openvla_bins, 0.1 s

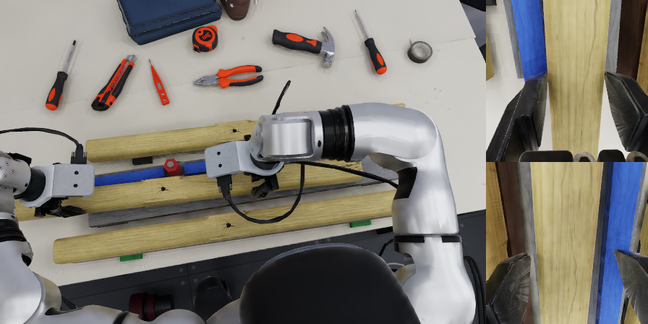R 18 25 606, -16 35 92, -17 -93 32, 65. L -289 66 593, 26 29 92, 12 94 -33, 43. Camera 682, 0 -30 -95

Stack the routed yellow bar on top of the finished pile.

127 128 129 128 128 128 200 127 128 128 128 129 128 0
